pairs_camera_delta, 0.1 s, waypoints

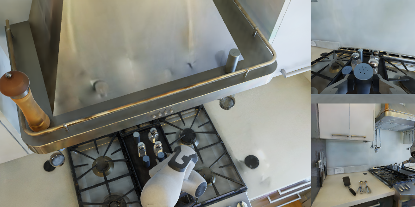R 30 250 1474, -53 -31 79, 80 -50 33, 30. Camera 1566, -1 -53 -85

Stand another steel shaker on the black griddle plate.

position x=+10 y=+17 z=+45 rotation rx=+1.1 ry=+1.8 rz=+0.8 grip=-6
